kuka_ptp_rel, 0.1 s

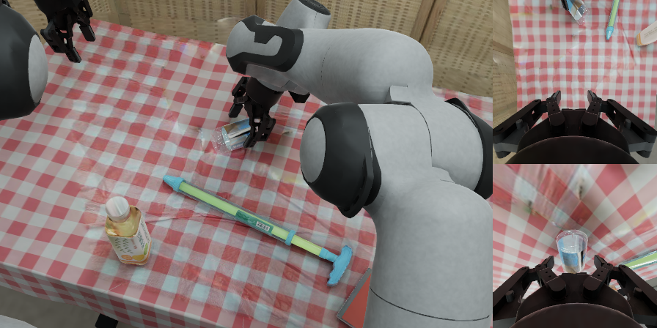R joints 6 49 19 -85 14 124 21, 611 72 49, -25 36 -90, -82 -58 0, 85. L joints -1 27 22 -95 -21 115 76, 631 417 203, -1 -17 -98, -100 4 0, 58. Camera -54 -105 927, 55 13 -83, 24 -97 0

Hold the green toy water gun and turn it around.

R: PTP_REL {A1 0.11, A2 0.54, A3 -0.01, A4 0.13, A5 0.00, A6 0.40, A7 -0.07}
R: GRIP(80.8)
L: GRIP(58.3)
